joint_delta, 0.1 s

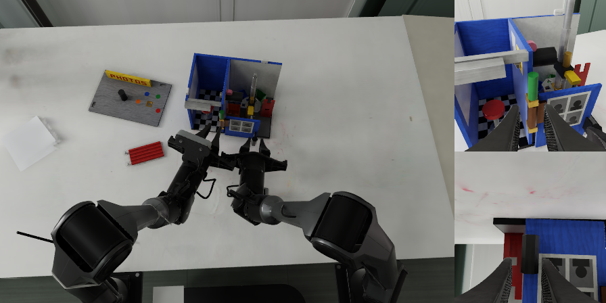R joints 59 119 -56 -91 53 -36, 354 -52 59, 85 -14 -50, 17 99 1, 25. L joints -47 103 -32 -24 -54 6, 358 55 143, 89 -39 -25, -40 -91 -1, 20. Camera 4 38 957, 35 -2 -94, -3 -100 1

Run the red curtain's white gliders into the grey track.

R516490506529510491500 L500500500500500500499
